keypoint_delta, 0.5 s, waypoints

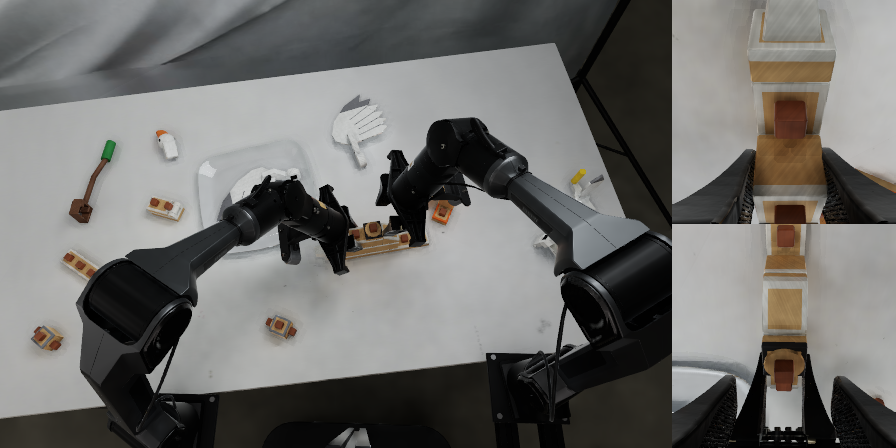R 50 698 315, -37 93 -6, 16 0 -99, 51. L -11 773 305, 48 88 7, -16 1 99, 31. Camera 840, -5 92 40, 100 6 0

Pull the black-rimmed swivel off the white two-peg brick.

R481547495498499504499498495 L501499500507500470497500532
